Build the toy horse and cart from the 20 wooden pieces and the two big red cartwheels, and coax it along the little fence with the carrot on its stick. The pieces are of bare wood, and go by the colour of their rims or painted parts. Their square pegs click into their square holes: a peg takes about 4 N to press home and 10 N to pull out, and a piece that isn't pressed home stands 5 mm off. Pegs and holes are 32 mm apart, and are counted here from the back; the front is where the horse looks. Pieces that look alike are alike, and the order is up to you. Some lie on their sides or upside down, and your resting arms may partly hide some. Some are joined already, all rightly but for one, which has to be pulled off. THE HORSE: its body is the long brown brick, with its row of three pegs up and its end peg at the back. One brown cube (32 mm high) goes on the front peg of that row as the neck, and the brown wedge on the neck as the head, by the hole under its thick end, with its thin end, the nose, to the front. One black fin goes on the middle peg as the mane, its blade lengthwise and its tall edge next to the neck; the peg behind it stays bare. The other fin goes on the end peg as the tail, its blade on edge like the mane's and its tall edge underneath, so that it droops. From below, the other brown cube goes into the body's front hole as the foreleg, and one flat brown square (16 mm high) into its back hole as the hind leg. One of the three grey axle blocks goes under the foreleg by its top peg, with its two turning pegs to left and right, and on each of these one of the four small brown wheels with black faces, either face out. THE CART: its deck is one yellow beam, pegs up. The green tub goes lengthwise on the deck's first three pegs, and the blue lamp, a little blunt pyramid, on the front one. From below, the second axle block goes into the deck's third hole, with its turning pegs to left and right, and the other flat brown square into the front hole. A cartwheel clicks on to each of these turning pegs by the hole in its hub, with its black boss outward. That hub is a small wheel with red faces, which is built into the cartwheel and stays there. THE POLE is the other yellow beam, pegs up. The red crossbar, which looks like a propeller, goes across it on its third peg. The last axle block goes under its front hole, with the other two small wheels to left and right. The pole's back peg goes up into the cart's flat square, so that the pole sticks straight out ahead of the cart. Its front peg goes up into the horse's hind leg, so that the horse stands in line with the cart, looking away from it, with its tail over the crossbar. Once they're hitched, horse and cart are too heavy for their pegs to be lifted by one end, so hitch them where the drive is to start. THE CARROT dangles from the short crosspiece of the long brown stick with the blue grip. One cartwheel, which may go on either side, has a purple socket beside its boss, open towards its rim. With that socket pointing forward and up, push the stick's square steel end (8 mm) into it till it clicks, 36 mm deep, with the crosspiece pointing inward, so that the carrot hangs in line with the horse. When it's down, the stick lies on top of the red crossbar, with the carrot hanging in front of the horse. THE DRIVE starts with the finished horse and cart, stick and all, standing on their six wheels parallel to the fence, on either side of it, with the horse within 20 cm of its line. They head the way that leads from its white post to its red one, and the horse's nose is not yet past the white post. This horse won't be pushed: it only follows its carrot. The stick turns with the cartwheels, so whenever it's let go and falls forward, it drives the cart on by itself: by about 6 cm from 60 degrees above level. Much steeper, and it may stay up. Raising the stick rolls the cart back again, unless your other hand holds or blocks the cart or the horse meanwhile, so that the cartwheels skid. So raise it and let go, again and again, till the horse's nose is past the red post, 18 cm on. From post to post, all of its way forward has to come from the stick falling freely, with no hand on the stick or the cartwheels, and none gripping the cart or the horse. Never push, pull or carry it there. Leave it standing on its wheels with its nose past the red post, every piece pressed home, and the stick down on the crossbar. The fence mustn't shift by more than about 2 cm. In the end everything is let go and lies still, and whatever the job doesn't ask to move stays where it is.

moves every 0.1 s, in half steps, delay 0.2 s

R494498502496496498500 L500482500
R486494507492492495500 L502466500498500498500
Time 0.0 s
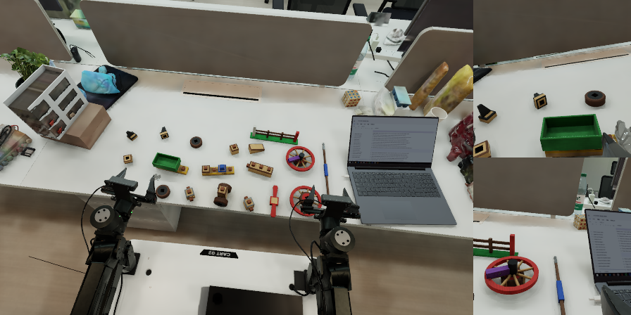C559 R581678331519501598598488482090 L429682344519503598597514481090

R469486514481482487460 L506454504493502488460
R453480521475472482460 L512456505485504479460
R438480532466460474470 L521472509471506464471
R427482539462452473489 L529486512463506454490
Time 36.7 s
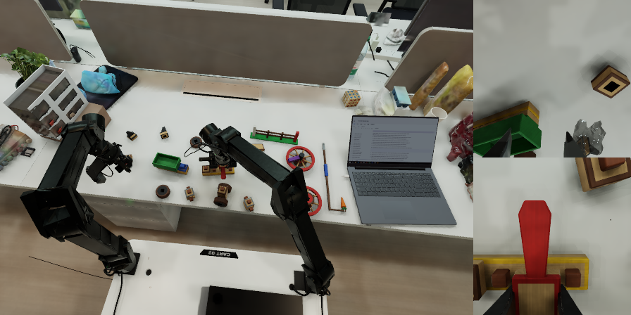C559 R495710368499597526600500506031 L411696360518596520427500568038

R498506498
R500506498
R500504498
hold
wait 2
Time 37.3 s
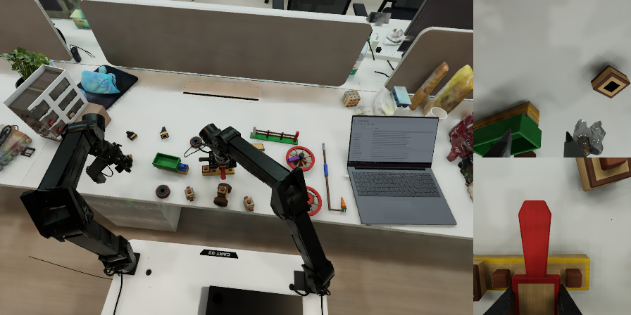C559 R495710367499597525600500505031 L411696360518596520427500568038

R496506496498498500490
R493508492496496498490
R496508494
R500508496
R502508500
R500508500
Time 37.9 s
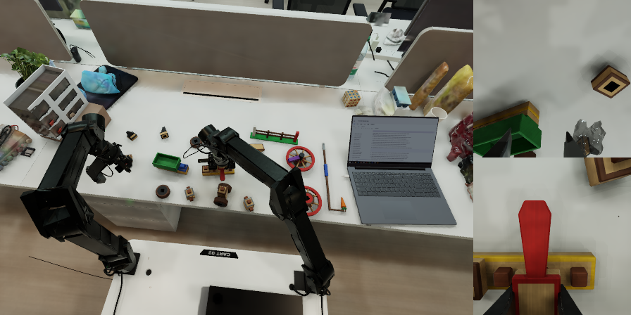C559 R494712367499597524600499506031 L411696360518596520427500568038

R500506502
R500506502
R500506502
R502506500
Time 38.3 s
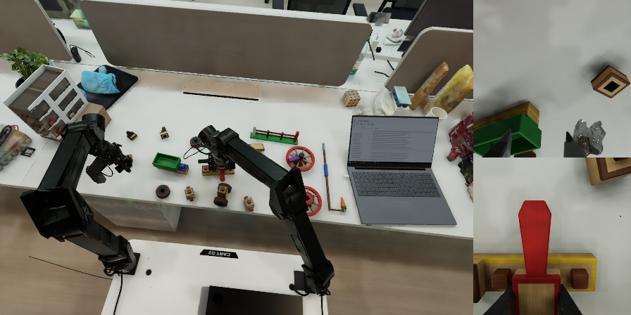C559 R494712367499597524600499506031 L411696360518596520427500568038

R502508500
R502506502
R500506502
R502508502
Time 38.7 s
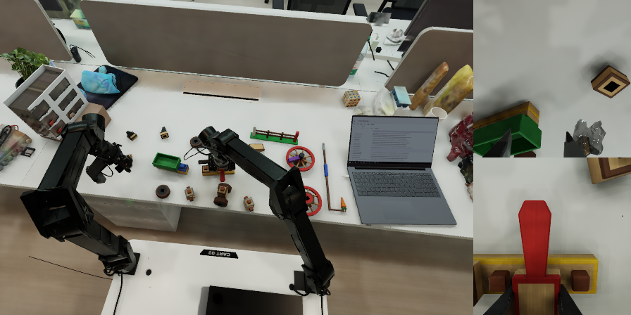C559 R494713367499597524600499506031 L411696360518596520427500568038

R504508502
R504508502
R500508502
R496508498
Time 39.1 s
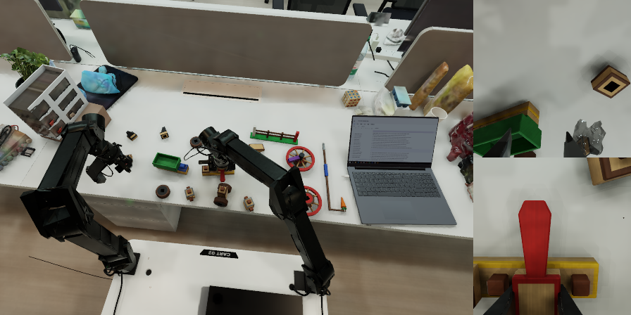C559 R495714367499597524600500506031 L411696360518596520427500568038

R502520494496500498490
R507530491494500496490
R509536485490498497490
R513538479488498495490
